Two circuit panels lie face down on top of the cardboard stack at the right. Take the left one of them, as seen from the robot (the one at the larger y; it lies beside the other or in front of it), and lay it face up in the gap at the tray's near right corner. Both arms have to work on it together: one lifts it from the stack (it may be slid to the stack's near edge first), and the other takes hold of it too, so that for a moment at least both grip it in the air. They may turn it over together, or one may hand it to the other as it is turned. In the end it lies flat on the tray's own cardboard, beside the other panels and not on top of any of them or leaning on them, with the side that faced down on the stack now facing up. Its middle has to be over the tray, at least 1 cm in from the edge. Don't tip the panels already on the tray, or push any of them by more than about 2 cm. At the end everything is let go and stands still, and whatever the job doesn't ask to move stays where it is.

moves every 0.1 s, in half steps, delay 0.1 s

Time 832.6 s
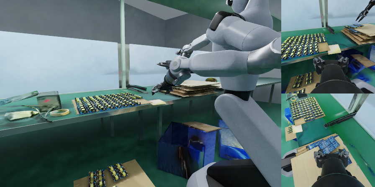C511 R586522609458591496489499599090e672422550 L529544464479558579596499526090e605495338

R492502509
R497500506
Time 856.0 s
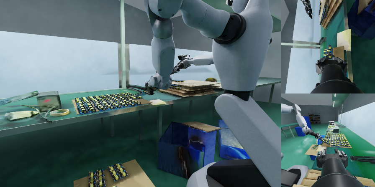C511 R560514557426542448442498581044e692482552 L507545491472538588521592467018e519448368

R504498503 L490522498
R504498501 L490520500
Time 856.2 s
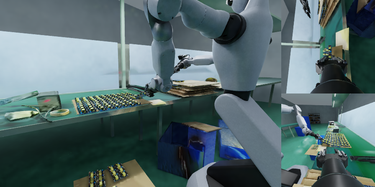C511 R560514557426542448442498581044e692482552 L506546491472538588520592467018e518449368

R504498503e505484505 L492516501502500502490
R504498503e505482505 L494516499
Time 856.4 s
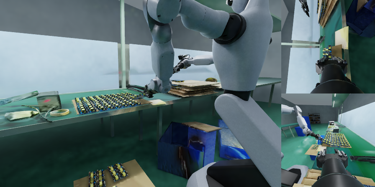C511 R560514557426542447442499581044e693481552 L505548491472538588520592467018e518451368

L496512497
L496510499
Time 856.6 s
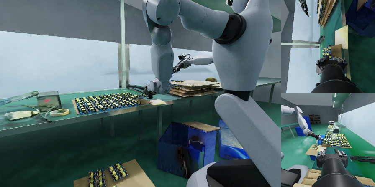C511 R560514557426542447441498581044e693479553 L504549491471538588520592467018e518452369

R502500502 L496512501
L496512501
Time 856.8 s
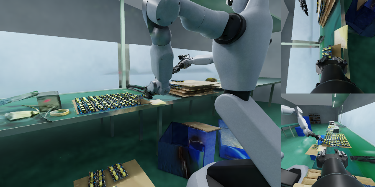C511 R560514557426542447441499581044e693479553 L504550492471537588520592467018e518453369

L498508500
hold
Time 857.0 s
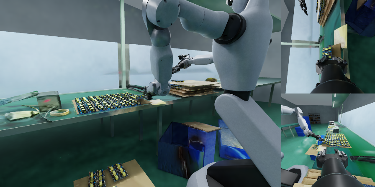C511 R560514557426542447442499581044e693479553 L504551492471537588520592467018e517454369

hold
hold
hold
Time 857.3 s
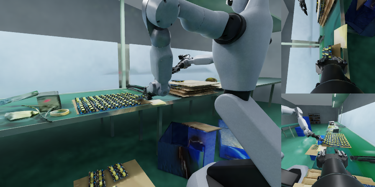C511 R561514557426542447442499581044e693479553 L504551492471537588519592467018e517454369

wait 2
L506500501
L510500504
L512500504
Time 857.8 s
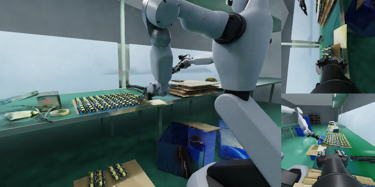C511 R561514557426542447442499581044e693479553 L504551492471537588519592467018e517454369

L510498504
L506500501500500500525
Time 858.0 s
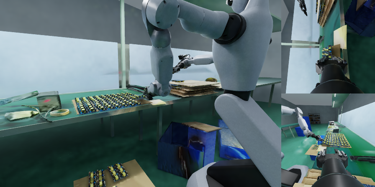C511 R561514557426542447442499581044e693479553 L505551492471537588519592467018e517454369

L504502501500500500525
L504506499500500500521
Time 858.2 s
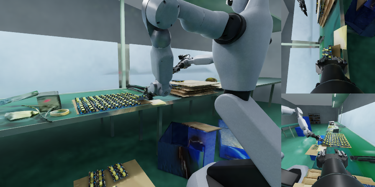C511 R561514557426542447442499581044e693479553 L505551492471537588519593467028e517455369

L502508498498498500506
L500516498
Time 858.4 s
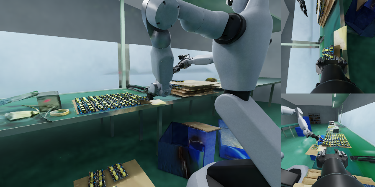C511 R561514557426542447442499581044e693479553 L506552492471537588519593467041e517455370

L500522498
L501526494
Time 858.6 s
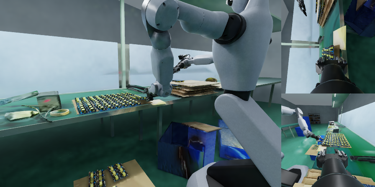C511 R561514557426542447442499581044e693479553 L506553492471537588519592467042e517456370

L501526492
L506520485
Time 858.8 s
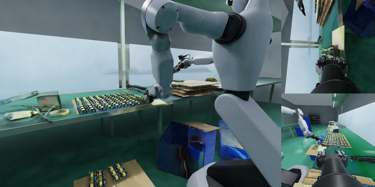C511 R561514557426542447442499581044e693479553 L506555492471537588520592467042e517458370

L509514479
L515510472
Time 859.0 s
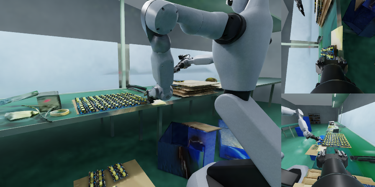C511 R561514557426542447442499581044e693479553 L507557490471537588520592467042e517458370

L517504468
L519498469
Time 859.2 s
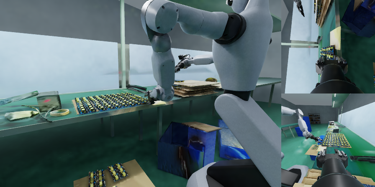C511 R561514557426542447442499581044e693479553 L508557487471537588519593467042e517457370

L519492471
L519468471
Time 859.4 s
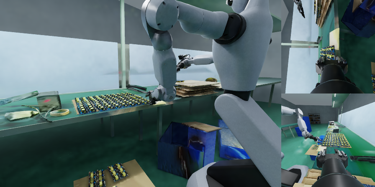C511 R561514557426542447442499581044e693479553 L510556485471537588519593467042e517455370

L519448471
L518432475
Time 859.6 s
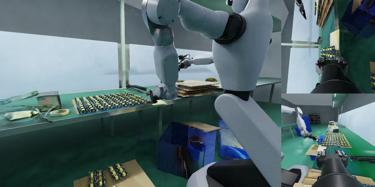C511 R561514557426542447442499581044e693479553 L511551482471537588519593467042e518449368

L520428477
L517444482
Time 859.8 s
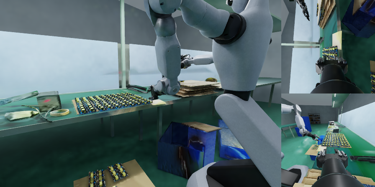C511 R561514557426542447442499581044e693479553 L512545480470537588519592467042e520443367

L512462488
L507484495e501476508
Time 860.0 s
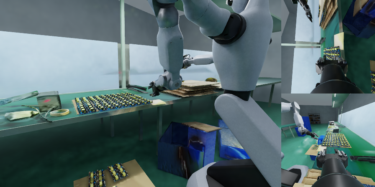C511 R561514557426542447442499581044e693479553 L514540478471538588519592467042e521436367

L502494498e496490510
hold
